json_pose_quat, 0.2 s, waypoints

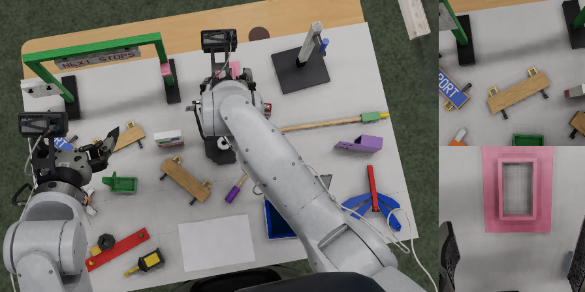R 549 -47 73, 49 -6 -87, -12 -99 1, 76. L 453 233 259, 80 -14 -58, -15 -99 3, 121. Camera 225 27 1186, 17 -3 -99, -17 -98 0
{"right": {"position": [0.549, -0.047, 0.073], "rotation": [0.018, 0.965, -0.056, 0.257], "gripper": 0.076}, "left": {"position": [0.453, 0.233, 0.259], "rotation": [0.049, 0.886, -0.060, 0.456], "gripper": 0.121}}

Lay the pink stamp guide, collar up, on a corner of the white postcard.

{"right": {"position": [0.549, -0.047, 0.072], "gripper": 0.074}}
